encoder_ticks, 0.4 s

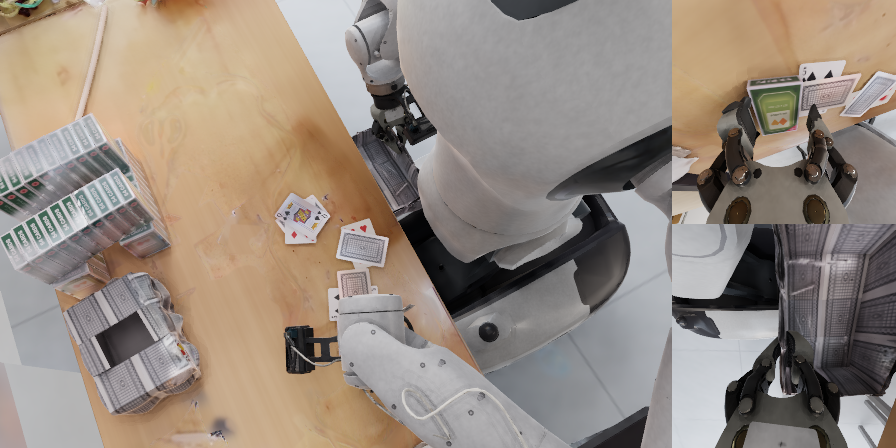R joints -147 -58 88 -112 -138 -41 -10, -23 -199 -78, -1 50 -87, 100 1 0, 7. L joints 41 -48 -9 -111 19 40 -65, 243 114 22, -8 -14 -99, -40 -90 16, 69. Camera 336 195 852, -16 -31 -94, -88 47 0
379,1389,3051,769,479,1577,1939,7,2511,1507,1949,790,2266,2498,1303,69

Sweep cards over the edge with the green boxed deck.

380,1406,3040,768,506,1591,1957,0,2511,1412,1989,791,2304,2567,1291,69
